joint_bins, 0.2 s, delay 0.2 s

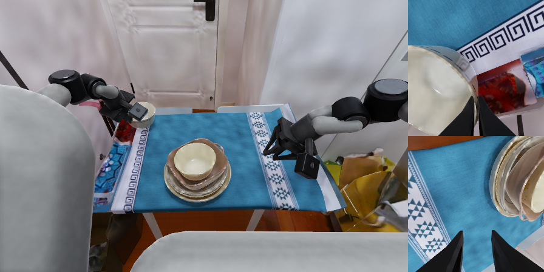R joints -34 76 -41 -127 -36 -44 -43, 395 -114 135, 7 49 -87, 12 86 50, 29. L joints -32 51 -22 -83 -34 -24 -71, 587 324 79, 21 -11 -97, -85 47 -24, 4. Torso joints 560. Base. Camera 63 60 547, 69 0 -72, 1 -100 0

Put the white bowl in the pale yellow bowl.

128 128 128 128 128 128 128 86 128 128 128 128 128 128 128 0 128 128 128 128
